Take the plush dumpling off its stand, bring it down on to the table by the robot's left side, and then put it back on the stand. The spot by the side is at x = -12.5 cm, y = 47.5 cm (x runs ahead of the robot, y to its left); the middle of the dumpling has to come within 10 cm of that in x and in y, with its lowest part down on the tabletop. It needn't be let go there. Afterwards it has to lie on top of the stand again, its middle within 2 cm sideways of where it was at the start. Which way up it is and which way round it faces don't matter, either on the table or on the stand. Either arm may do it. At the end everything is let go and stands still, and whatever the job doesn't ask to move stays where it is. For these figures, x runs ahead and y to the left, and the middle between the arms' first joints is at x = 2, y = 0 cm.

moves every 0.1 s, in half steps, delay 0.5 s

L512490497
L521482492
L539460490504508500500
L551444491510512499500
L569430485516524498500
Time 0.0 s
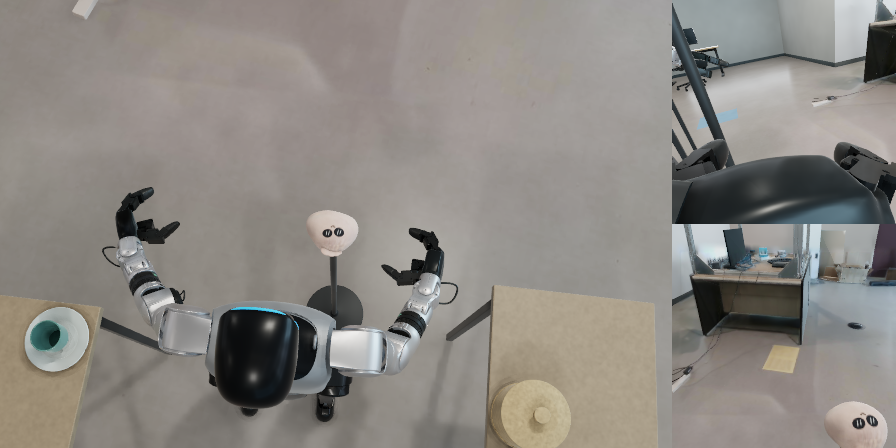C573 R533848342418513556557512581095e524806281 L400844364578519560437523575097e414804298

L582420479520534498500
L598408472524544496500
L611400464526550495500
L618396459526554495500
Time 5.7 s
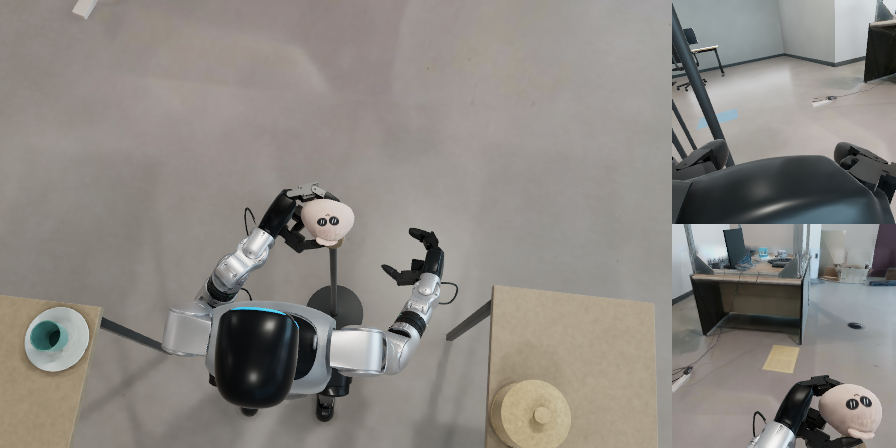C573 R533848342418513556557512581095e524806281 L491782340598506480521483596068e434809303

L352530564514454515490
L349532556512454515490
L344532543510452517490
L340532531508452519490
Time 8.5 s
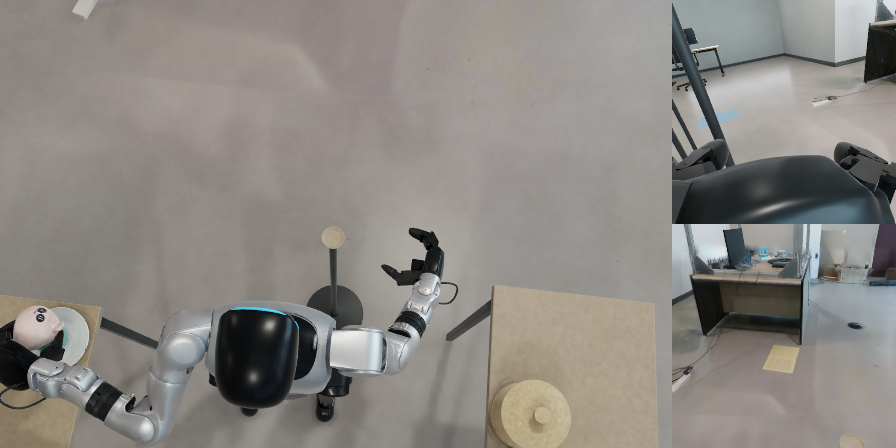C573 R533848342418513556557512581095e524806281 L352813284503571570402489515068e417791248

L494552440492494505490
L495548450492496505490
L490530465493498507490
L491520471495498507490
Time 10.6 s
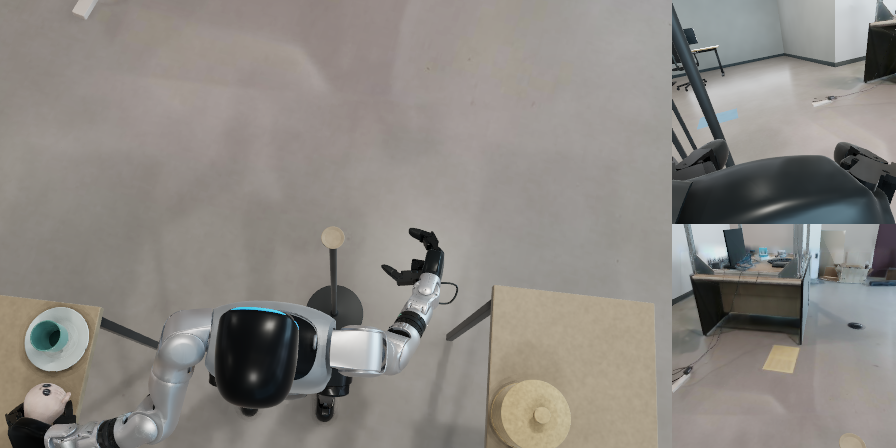C573 R533848342418513556557512581095e524806281 L352836255493578563400494497068e416793250

L502520504
L502522504
L504522504
L508524503
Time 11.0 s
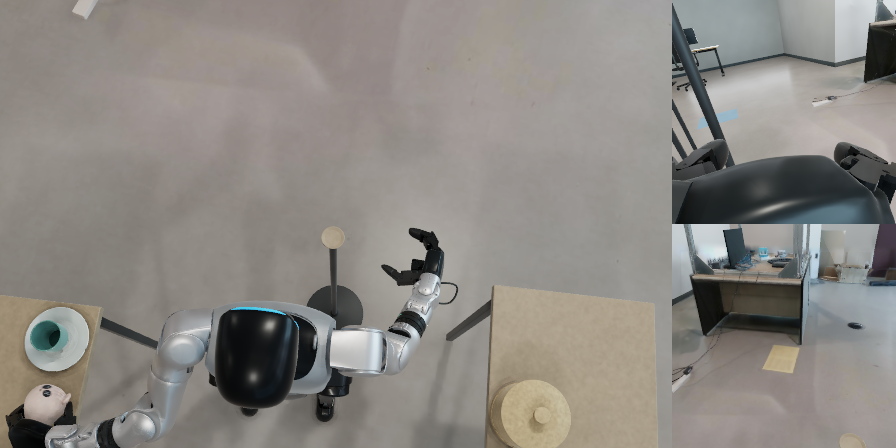C573 R533848342418513556557512581095e524806281 L351838254492577563400493496068e415793251

L500500500500500500490
L500500500
hold
L502504502
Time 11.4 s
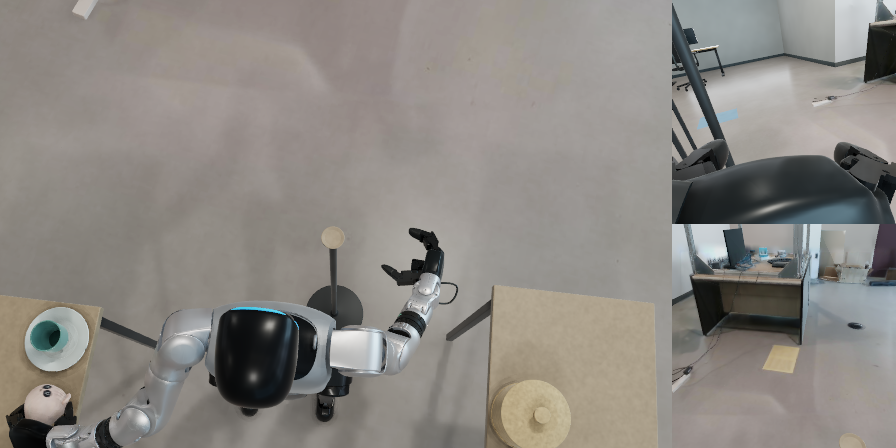C573 R533848342418513556557512581095e524806281 L350839255491577563400491497068e413793253

L502504502
L502490504
L502474504
L500446516
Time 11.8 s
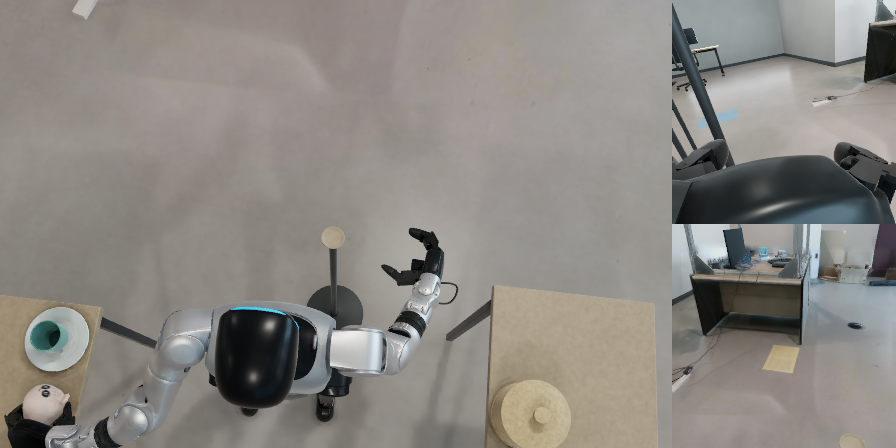C573 R533848342418513556557512581095e524806281 L350839255490577563401490497068e413793253

L495430527502502502490
L491412551505506506490
L491402567507510507490
L494404597511520509490
L496410619515528510490
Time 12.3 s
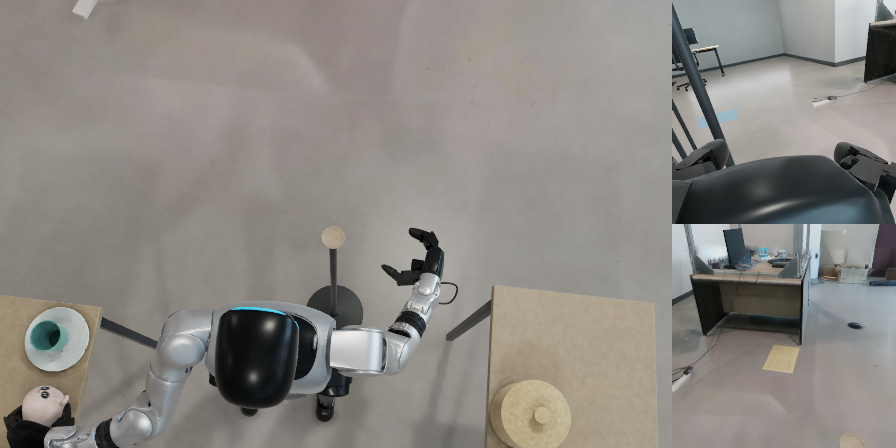C573 R533848342418513556557512581095e524806281 L350835254491578562400492496068e415792250

L503430640519536512490
L509444648522538514490
L520464653523540512490
L528472654523540510490
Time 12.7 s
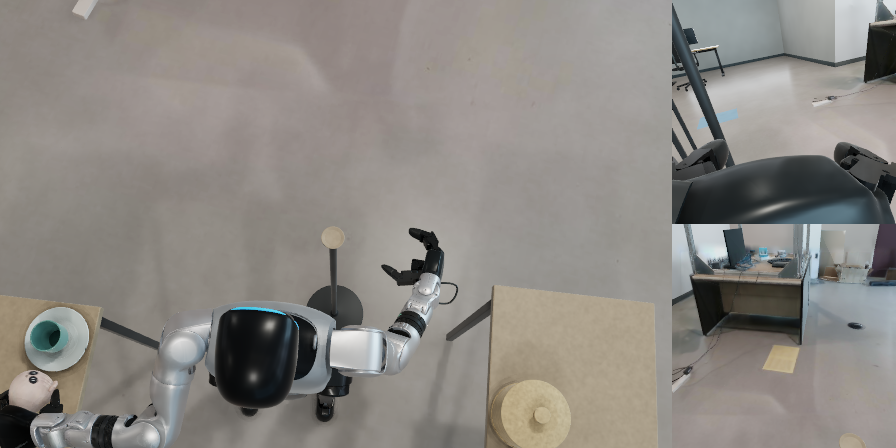C573 R533848342418513556557512581095e524806281 L349820265493576565401489502068e418789246

L540480653523542508490
L550484650523542506490
L563488644523544504490
L573488643522544502490
